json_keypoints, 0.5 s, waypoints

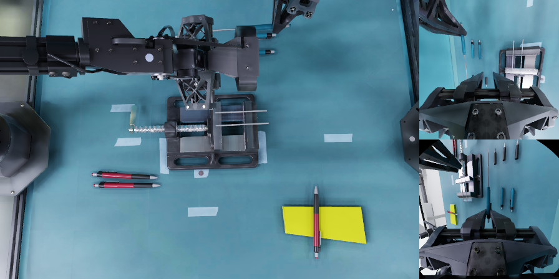R 220 -112 124, -47 33 -82, 87 1 -50, 8. L 123 11 141, 31 -35 -88, -94 -1 -33, 23. Camera -156 1 782, 22 3 -98, -1 -100 -4
{"right": {"points": [276.5, -151.9, 221.9, 207.5, -112.1, 131.1, 231.9, -111.9, 117.0]}, "left": {"points": [86.1, 53.0, 247.3, 103.0, 10.7, 134.3, 143.6, 11.0, 148.4]}}

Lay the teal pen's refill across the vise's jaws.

{"right": {"points": [276.6, -152.0, 221.8, 211.2, -112.0, 128.9, 228.5, -111.9, 118.9]}, "left": {"points": [140.6, 67.8, 242.9, 177.5, 24.7, 134.9, 215.8, 25.7, 156.5]}}
